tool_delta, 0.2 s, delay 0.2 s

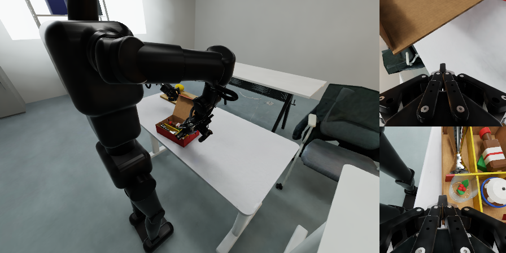R -50 536 651, -42 82 38, 63 -3 78, 3. L -55 480 994, 77 62 -17, -60 78 14, 0. Camera 602, 1 58 82, 100 -1 0

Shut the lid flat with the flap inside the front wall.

R500500500500500500497 L519475520500500500500
